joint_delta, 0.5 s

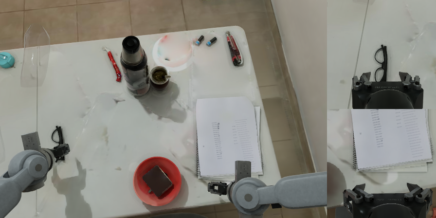R joints 8 33 -97 133 129 11 64, 234 -191 64, 18 -1 -98, -15 -99 -2, 100. L joints 28 -9 45 -109 -113 23 -40, 422 389 71, 40 5 -92, 13 -99 1, 72. Camera 142 34 1182, 33 -3 -94, -9 -100 0

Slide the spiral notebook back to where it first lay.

R489482482476481489473501 L500500500500500500500501
